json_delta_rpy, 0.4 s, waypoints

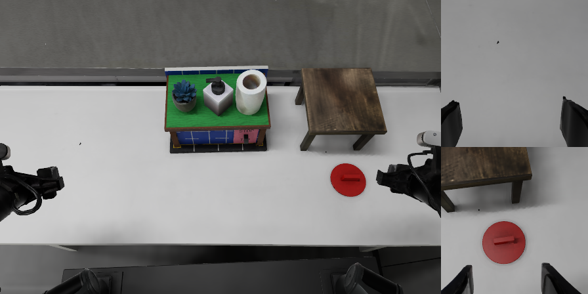R 202 -358 283, 59 -10 -80, -17 -99 0, 45. L 209 359 289, 62 10 -78, 12 -99 -3, 71. Camera 3 5 849, 42 -1 -91, -2 -100 0

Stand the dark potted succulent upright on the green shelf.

{"right": {"position": {"x": -0.1, "y": -0.1, "z": -0.1}, "rotation": {"roll": -0.1, "pitch": 0.1, "yaw": 0.0}, "grip": 0.47}, "left": {"position": {"x": 1.1, "y": -0.8, "z": -7.1}, "rotation": {"roll": -1.4, "pitch": 1.6, "yaw": -0.1}, "grip": 0.75}}
